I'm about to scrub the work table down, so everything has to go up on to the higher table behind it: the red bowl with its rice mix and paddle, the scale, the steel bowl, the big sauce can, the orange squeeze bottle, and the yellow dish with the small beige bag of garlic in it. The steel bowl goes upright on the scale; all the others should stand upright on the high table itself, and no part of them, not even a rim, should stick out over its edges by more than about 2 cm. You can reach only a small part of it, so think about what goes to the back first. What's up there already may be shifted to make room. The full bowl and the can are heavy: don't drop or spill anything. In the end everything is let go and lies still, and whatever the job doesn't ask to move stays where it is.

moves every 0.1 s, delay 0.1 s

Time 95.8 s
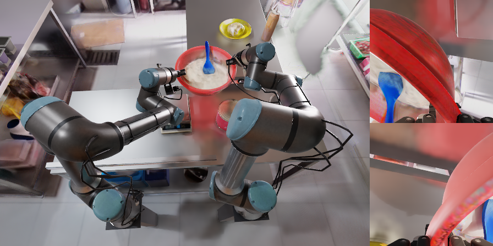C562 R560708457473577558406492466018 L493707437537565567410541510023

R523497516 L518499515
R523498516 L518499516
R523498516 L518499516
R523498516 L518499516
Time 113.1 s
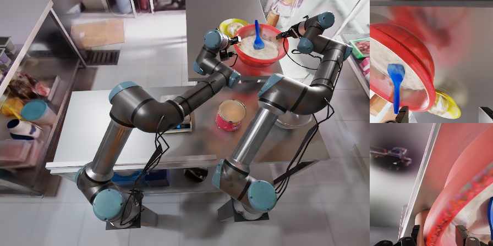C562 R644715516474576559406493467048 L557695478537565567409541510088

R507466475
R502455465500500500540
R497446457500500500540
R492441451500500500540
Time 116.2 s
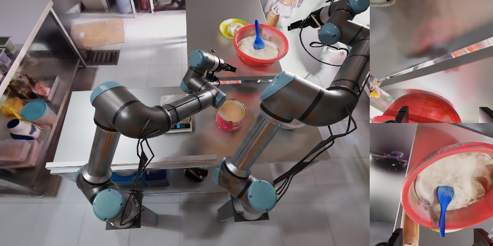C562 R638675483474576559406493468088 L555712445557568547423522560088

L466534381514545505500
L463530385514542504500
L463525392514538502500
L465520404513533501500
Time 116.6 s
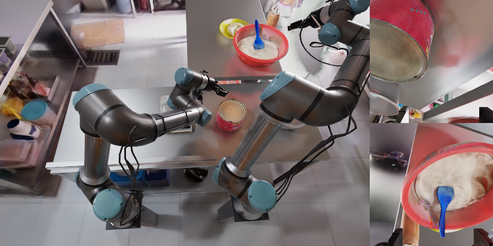C562 R638675483474576559406493468088 L546721414569567529454509588088

L470515420511527500500
L477510441508520500500
L485506462505513500500
L492503478503507500500
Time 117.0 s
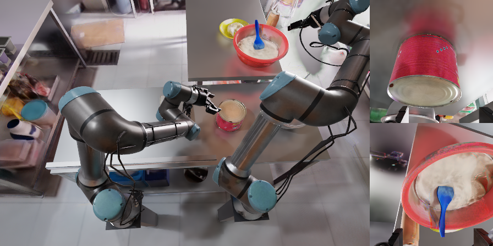C562 R638675483474576559406493468088 L540725397573565520472502596088

L496502488501504500500
L499501494
L500500497
hold
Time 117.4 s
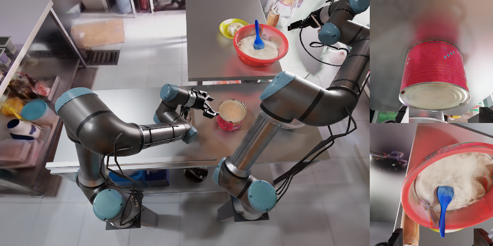C562 R638675483474576559406493468088 L539725393574565518477500597088

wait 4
R500501497500499499500
R499504489499498499500
R498508477499495499500
R496513461498493499500
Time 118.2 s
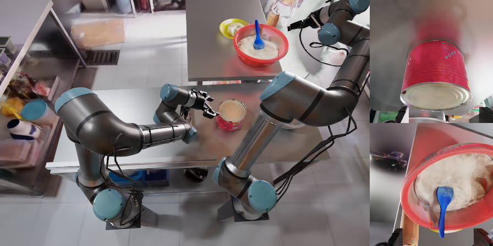C562 R638676483473576559406493467088 L539725393574565517477500597088

R493520445498490499500
R488526429498487499500
R481532415498484499500
R473538402499482500500
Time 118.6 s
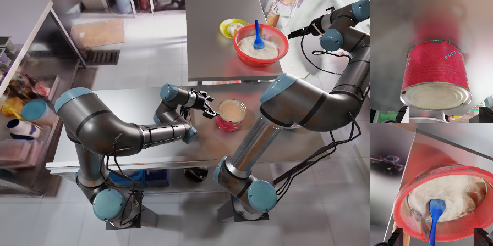C562 R637680471470578555409493460088 L539725393574565517477500597088

R464543392500481501500
R454548385502480502500
R461538411502484501500
R454542409503484502500
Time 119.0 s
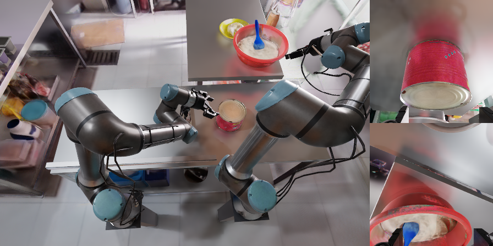C562 R628691442460578549417492445088 L539725393574565517477500597088

R446545407504484503500
R435551400506483503500
R447541420505487503500
R440544420507487503500
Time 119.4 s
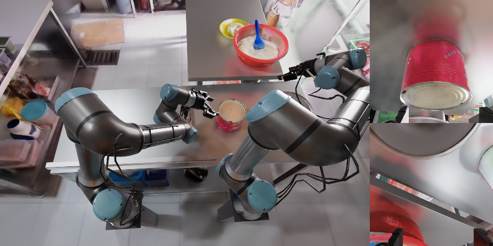C562 R616702420452575546425493434088 L539725393574565517477500597088

R435546422508487504500
R429550421509487504500
R425551423510488504500
R427549430510489504500
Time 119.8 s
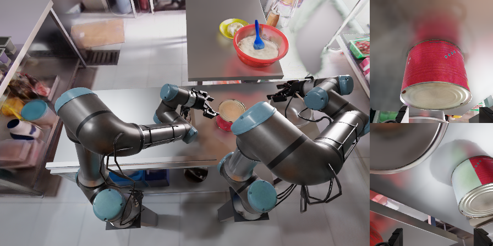C562 R603711404446571545432495427088 L539725393574565517477500597088

R434544440509491504500
R444537453508493503500
R459527466506495502500
R473517479504497502500
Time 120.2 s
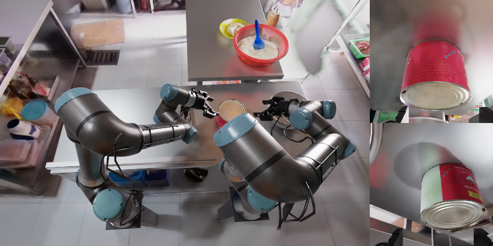C562 R585723387440566545439499421088 L539725393574565517477500597088

R485510488502498501500
R492505494
R497503497
R499501499
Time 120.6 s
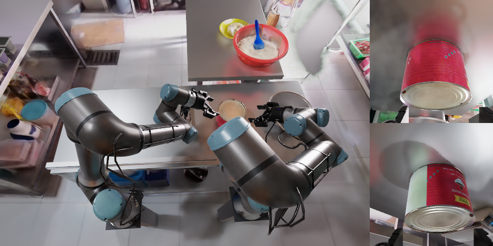C562 R582725384439564546440499420088 L539725393574565517477500597088

hold
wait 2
R500506500 L500506500
R499512500 L500512500
R499518501 L500518500
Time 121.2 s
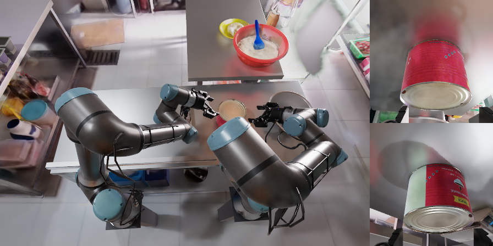C562 R582725384438564545440500420088 L539725393574565517477500597088

R499522501 L500522500
R498523501 L499524500
R498523501 L499524500
R497523502 L501524500
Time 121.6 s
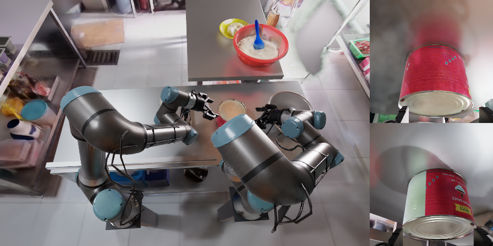C562 R581730384439564545440500420088 L539730393574565517477500597088

R495523503 L503524501
R494523504 L505524501
R493523505 L506523501
R493522505 L507522501
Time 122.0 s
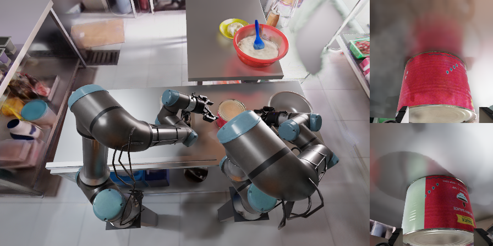C562 R580736385439564545440500420088 L540736393574565517477500597088

R494520504 L507521501
R495516504 L506516501
R495514503 L507515501
R494513503 L507513501
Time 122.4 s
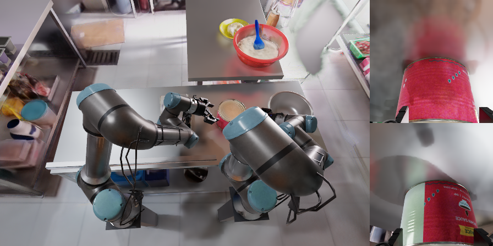C562 R579741386439564545440500420088 L541741393574565517477500597088

R493512503 L507512501
R493512503 L507511501
R493511503 L507510501
R494510503 L507509500
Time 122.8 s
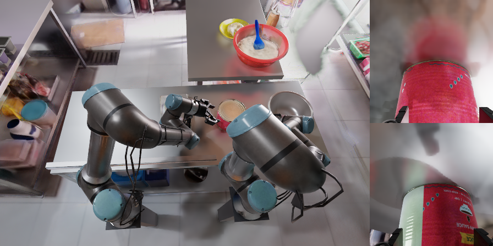C562 R577744386439564545440500420088 L543744393574565517477500597088

R494509503 L506508500
R495508503 L506508500
R495507503 L505507500
R496506502 L505506501
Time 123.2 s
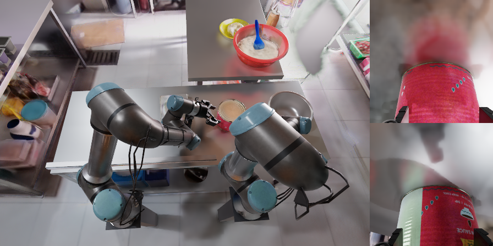C562 R576746387439564545440500420088 L544746393574565517477500597088

R496505502 L504506501
R497505502 L504505501
R497504502 L504504500
R497504502 L503504500
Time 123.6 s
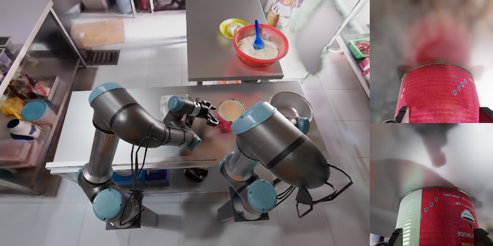C562 R575747387439564545440500420088 L545748393574565517477500597088

R497504501 L503504500
R497504501 L503503501
R497504501 L503503501
R498503501 L503503501
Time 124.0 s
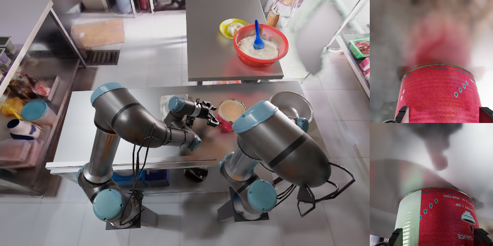C562 R575748387439564545440500420088 L546748393574565517477500597088

R497502501 L503502500
R497502502 L504502500
R496501502 L504501500
R496501502 L504500500
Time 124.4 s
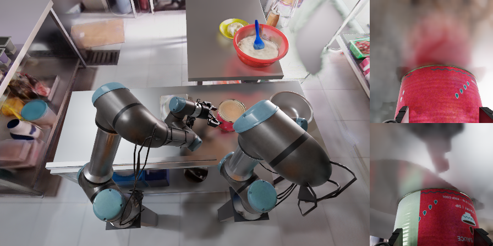C562 R574749388439564545440500420088 L546749393574565517477500597088

R496500501 L504500500
R497500501 L503500500
R497500501 L503500500
hold
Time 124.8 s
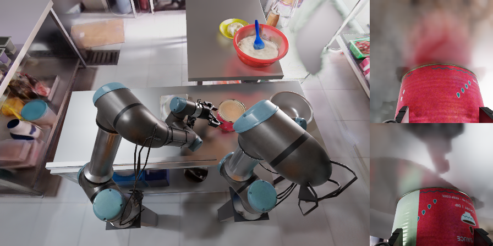C562 R573749388438564545440500420088 L547749393574565517477500597088

hold
hold
hold
hold
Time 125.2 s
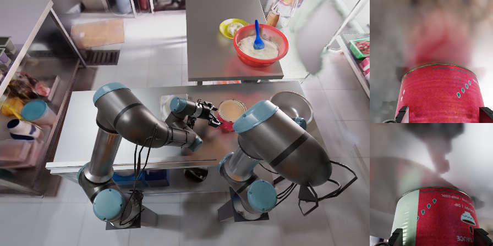C562 R573749388439565546440500420088 L547749393574565517477500597088

R497500501 L503500500
R497500501 L503500500
R497500501 L503500500
R497500501 L502499500
R496499500 L502498499
R496497500 L502496499
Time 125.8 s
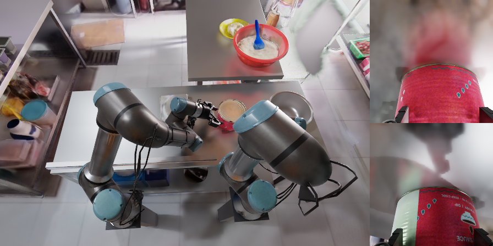C562 R573749388439565546440500420088 L547749393574565518477500597088

R496496500 L502495499
R496494500 L502492499
R496492501 L502489499
R496489501 L502485499
R496486501 L502481499
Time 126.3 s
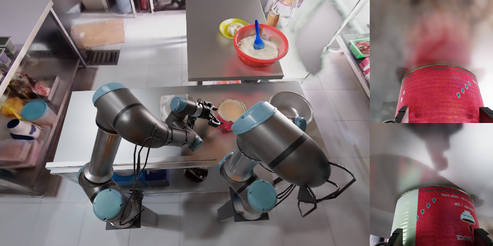C562 R573748388439565546440500420088 L547749393574565517477501597088

R495477505 L501472504
R494469509 L501464508
R490462523501501501500 L497457522501501498500
R487458535 L494452535501502498500
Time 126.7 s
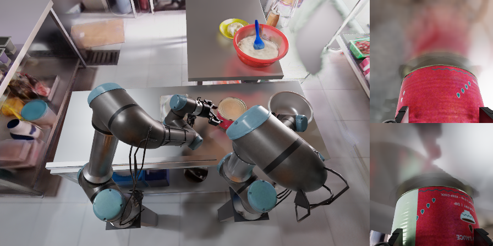C562 R572742389439565546440500420088 L546743395573566517476501597088

R482453550 L489448550501502498500
R478450561501502500500 L485444562501503498500
R479458556 L486452556501502498500
R481467547 L489461547
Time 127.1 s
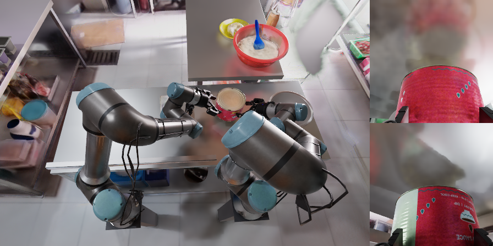C562 R569732401440565547439500421088 L543733407574565516478501598088

R484476537 L492470537
R486482530 L494476529
R487486526 L495480525501502499500
R488487524 L496482523
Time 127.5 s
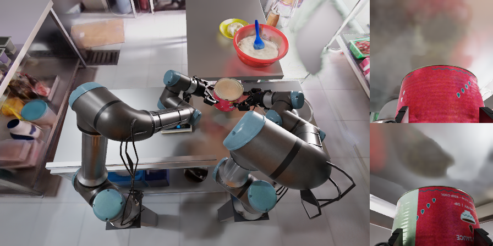C562 R566726410441565548438500422088 L540727415574565516478500598088

R488488523 L497483522
R489488523500500501500 L497484522
R490490518 L499486517
R490491518 L499488517
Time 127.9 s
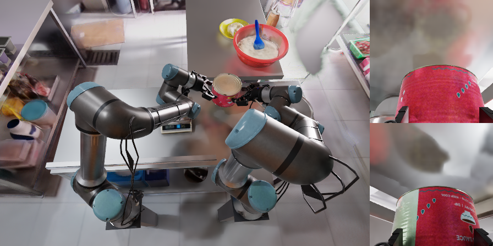C562 R564724415441565548438500422088 L538724421574565516479500598088

R490492519 L499488518
R489493521 L498489519
R489493522501500501500 L498489521
R488493523 L497489522501502498500
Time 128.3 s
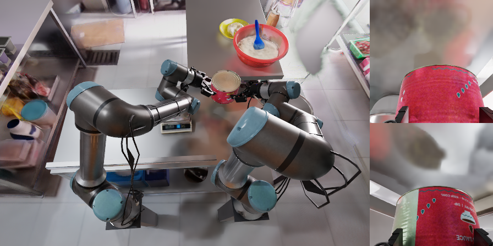C562 R563723419441565548437500422088 L537723425574565515479500598088

R488492523 L497488522
R488492523 L497488522
R488492523500500501500 L497488522
R489493519 L498489518
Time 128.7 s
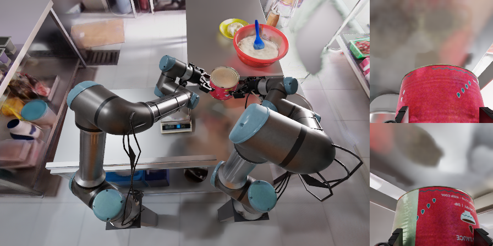C562 R561721424441565548437500422088 L536722430575565515480500598088

R489494519 L498490518
R489495520 L498491518
R488495521501500500500 L498492520
R488495523 L497492521501502499500
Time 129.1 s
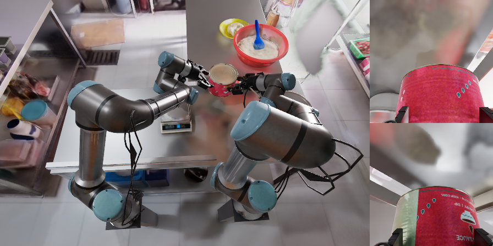C562 R560720429441565548436500423088 L534720435575565515480500598088

R487495523 L497492522
R487495524501500501500 L497492522
R487495524 L497492523
R487495524 L497492523
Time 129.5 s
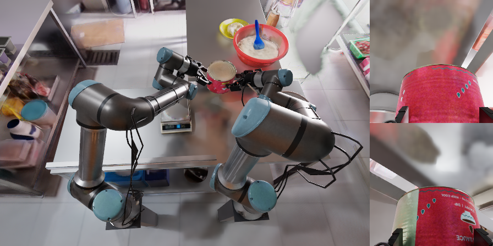C562 R558720434442565549436500423088 L532720440575565515481500598088

R488496520 L499492518
R488496520500500501500 L499493518
R488497520 L498494518500502499500
R488497521 L498494520
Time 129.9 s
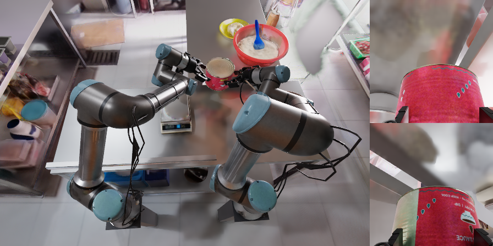C562 R556719440442564549435500424088 L530719446575565514481500598088

R487498523 L498494521
R487498523 L498494522
R487498524501500500500 L497494522
R487497524 L497495522
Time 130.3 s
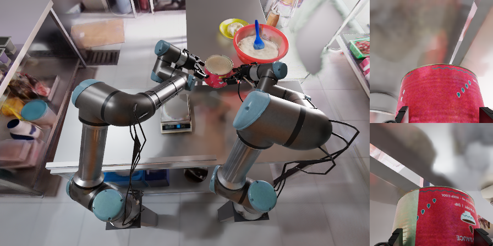C562 R554719445442565549435500424088 L529719451575565513482500598088

R486497524 L497495522
R488497520 L499495518
R488498520 L499495518501502499500
R487498520 L499495518
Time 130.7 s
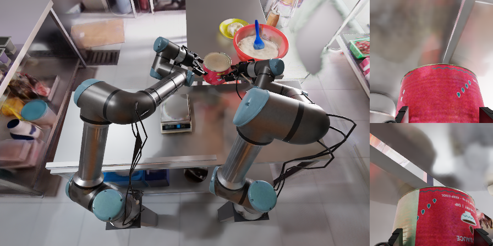C562 R553719450443565550434500425088 L527719457575565513482500598088

R487498522501500501500 L498495520
R486498523 L498495521
R486498524 L498495521
R486498524 L498495522
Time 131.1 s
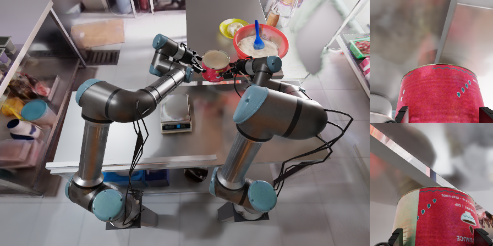C562 R551720455443565550434500425088 L525719462575565513483500599088

R486498524 L498496522500502499500
R486497524500500501500 L498496522
R487497520 L499496517
R487498520 L499496517
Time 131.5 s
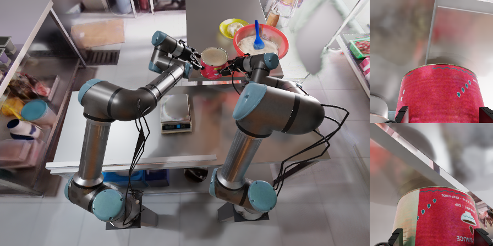C562 R549720460443565551434500425088 L524719467575565512483500599088

R487498520 L499496517
R487499521 L499497519
R486499523 L499497520501502499500
R486499523501500500500 L498498521
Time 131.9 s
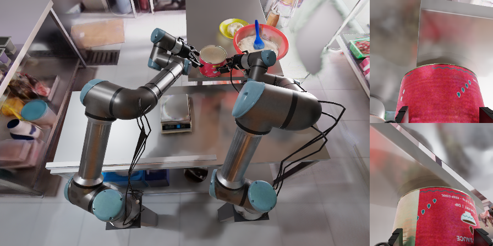C562 R548720465443565551433499426088 L522719472575565512484500599088

R486499524 L498498521
R486499523 L499498520
R487499522 L499498519
R487498520 L500497517500502498500
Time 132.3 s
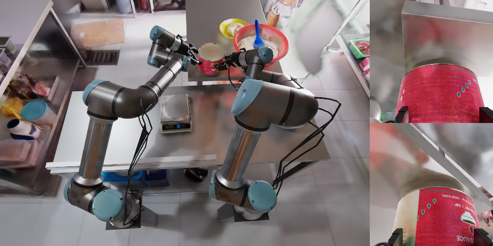C562 R546721471444565551433500426088 L520720478575565512485500599088

R488500518 L500499515
R488501515 L501500512
R489502514 L502502510
R489503512 L502502509
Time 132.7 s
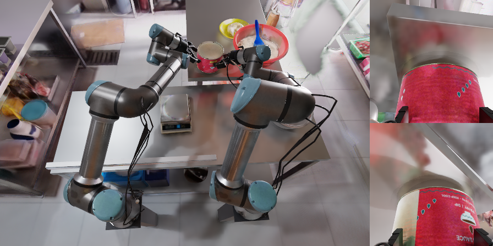C562 R545722474444565551432500426088 L519721482575565511485500599088

R490503511 L503502508
R490501508 L504501505
R490502507 L504502503
R489504507 L503503502
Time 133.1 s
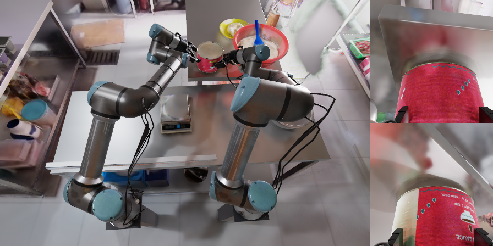C562 R545724476444565551432499426088 L519722483576564511486500599088

R489504506 L503503501
R490503504 L505503499
R491503503 L505503499
R491502502 L506502498
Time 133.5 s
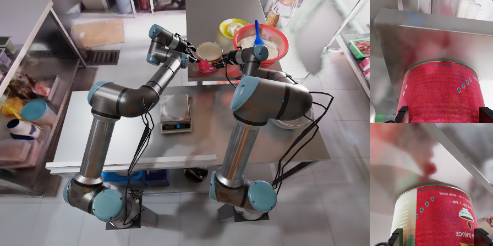C562 R544725477444565551432500426088 L518724484576565511485500599088

R492502502 L507502498
R492502501 L507503497
R492502501 L507503497
R492502501 L507503496
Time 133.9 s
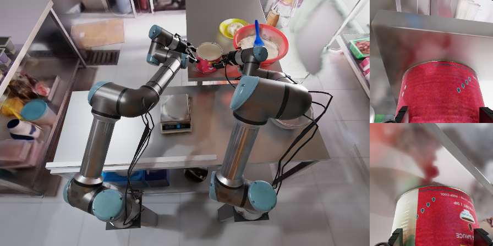C562 R544726477444565551432500426088 L518725485576564512485500599088

R492501500 L507503496
R492502500 L507504496
R492503500 L507505496
R492503499 L506505496
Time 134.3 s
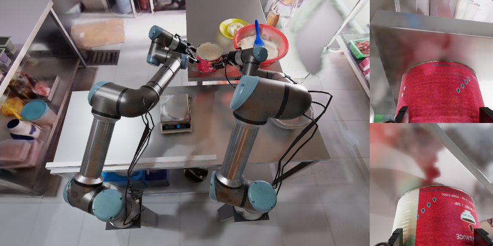C562 R544727478444565552432501426088 L518725485576564512485499599088

R492503499 L506505496
R493504498 L506506495
R493504498 L506506495
R493504497 L505506495
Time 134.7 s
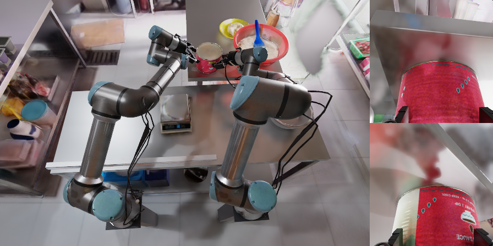C562 R544727478444565552432501426088 L518725485576564512485499599088

R494504497 L505507495
R494504497 L505507495
R494504497 L505507495
R494504497 L504506495
R494504497 L504506495
R494504497 L504506495
R500500500500500500500 L500500500500500500500
hold
R501499500 L499500500
L499499501
R502498500 L498499501
R502498500 L498498501
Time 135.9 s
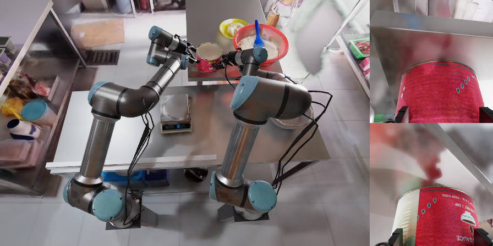C562 R544727477444564552433501426088 L518725485576564512485498599088

R502498500 L498498502
R501498501 L498498502
R500498501 L498498502
R500498501 L498499501
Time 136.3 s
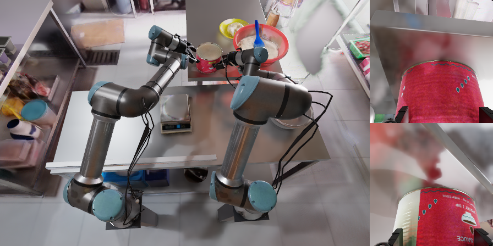C562 R544727477444564552433501426088 L518724485576564512486498599088

R500498501 L498500501
hold
hold
hold
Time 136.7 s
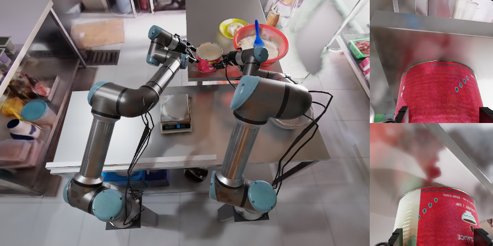C562 R544726478444564552433501426088 L518724485576564512485498599088

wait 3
R498501497500504500500 L496496500
R497502495499508501500 L492491501
R495503492499512501500 L488487501
R495503491499513501500 L487484501
R494503491499515501500 L486480500
